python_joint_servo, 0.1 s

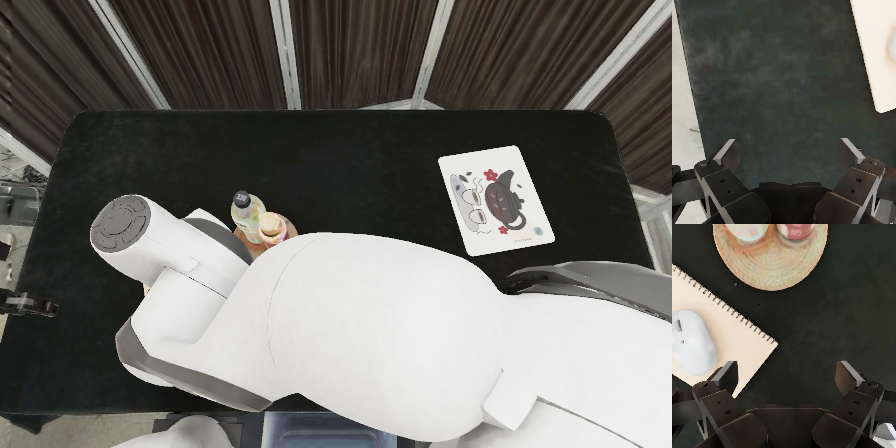R joints 29 16 30 -125 -11 138 54, 290 228 138, -1 0 -100, -54 -84 0, 85. L joints 24 -17 30 -159 14 143 -4, 238 543 149, 0 0 -100, 1 -100 0, 84. Camera 147 -12 854, 37 2 -93, 5 -100 0
right.servo_j([0.510, 0.280, 0.518, -2.178, -0.194, 2.412, 0.947])
right.gripper.move(0.085)
left.servo_j([0.411, -0.292, 0.519, -2.774, 0.238, 2.503, -0.073])
left.gripper.move(0.084)

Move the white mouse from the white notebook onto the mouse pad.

right.servo_j([0.551, 0.388, 0.502, -2.061, -0.257, 2.385, 0.939])
left.gripper.move(0.085)
